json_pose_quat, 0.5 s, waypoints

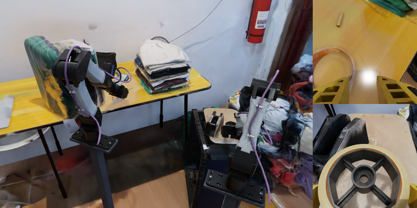R 404 -263 -62, 77 42 -48, 46 -89 -4, 89. L 321 340 58, 72 -6 -69, -11 -99 -2, 27. Camera -568 -247 721, 75 33 -57, 40 -92 0
{"right": {"position": [0.404, -0.263, -0.062], "rotation": [0.137, -0.839, -0.192, -0.490], "gripper": 0.089}, "left": {"position": [0.321, 0.340, 0.058], "rotation": [0.010, 0.917, -0.054, 0.394], "gripper": 0.027}}

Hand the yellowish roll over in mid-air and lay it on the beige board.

{"right": {"position": [0.434, -0.288, -0.081], "rotation": [0.079, -0.845, -0.119, -0.515], "gripper": 0.049}, "left": {"position": [0.331, 0.354, 0.058], "rotation": [-0.003, 0.917, -0.015, 0.399], "gripper": 0.026}}
